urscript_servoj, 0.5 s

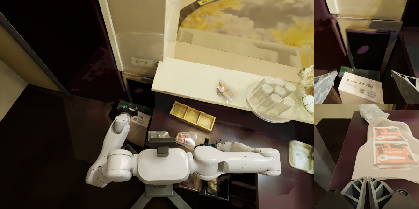R joints -41 3 -27 -103 35 -36 23, 168 -252 17, 24 78 -58, 95 -30 0, 1. L joints 98 -55 -81 -125 -51 52 29, 450 201 134, 78 -10 -61, -14 -99 -2, 83. Camera -126 34 1279, 46 -2 -89, -4 -100 0
servoj([-0.7149, 0.0576, -0.4682, -1.7898, 0.6066, -0.6302, 0.4018]) # right
rq_move(252) # right
servoj([1.7139, -0.9614, -1.4162, -2.1866, -0.8896, 0.8991, 0.5028]) # left
rq_move(0) # left

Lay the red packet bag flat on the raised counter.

servoj([-0.7114, 0.0761, -0.4620, -1.8146, 0.6014, -0.6176, 0.4043]) # right
rq_move(255) # right
